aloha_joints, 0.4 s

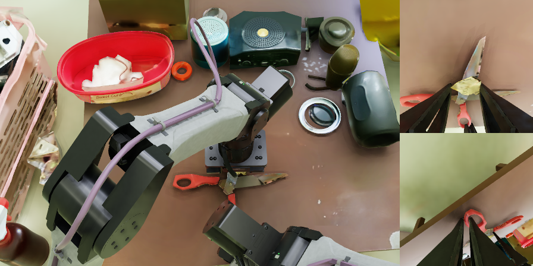R joints 56 75 25 -20 9 -98, 152 -47 16, 31 19 -93, 40 86 31, 9. L joints -42 123 86 -53 0 -43, 295 -35 19, 1 -1 -100, 2 -100 1, 45. Camera -15 -7 833, 42 4 -91, 2 -100 -4
[-0.729, 2.138, 1.499, -0.920, 0.000, -0.751, 0.50, 0.985, 1.309, 0.438, -0.353, 0.153, -1.715, 0.10]

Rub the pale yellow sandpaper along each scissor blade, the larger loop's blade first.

[-0.745, 2.087, 1.425, -0.890, -0.006, -0.761, 0.38, 0.985, 1.309, 0.438, -0.353, 0.153, -1.715, 0.00]
